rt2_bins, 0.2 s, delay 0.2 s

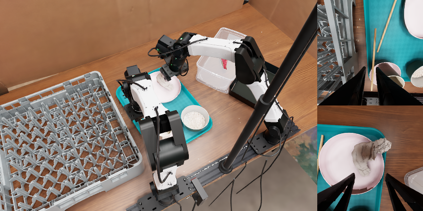R 446 -27 74, 22 1 -98, 12 -99 2, 63. L 290 205 119, 9 1 -100, 2 -100 -1, 24. Camera -155 363 941, 47 -25 -84, -47 -88 0

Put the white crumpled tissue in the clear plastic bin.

0 128 132 125 128 128 131 82 126 128 128 128 128 128 188
